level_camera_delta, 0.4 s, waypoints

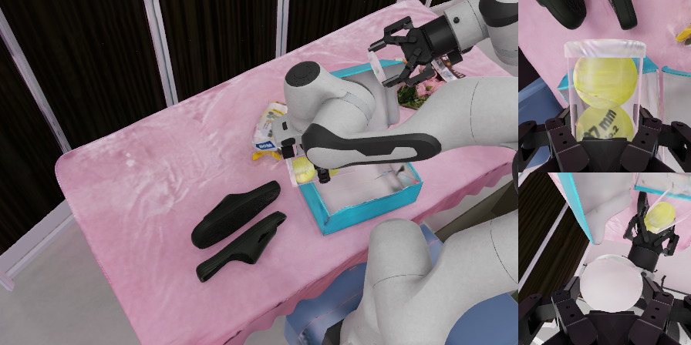R 259 789 794, -85 51 -12, 32 32 -89, 73. L 147 1025 691, 20 98 1, -14 2 99, 68. Camera 1213, 0 84 55, 100 0 0

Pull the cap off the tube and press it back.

R573506531498498497460 L506544499500504528460
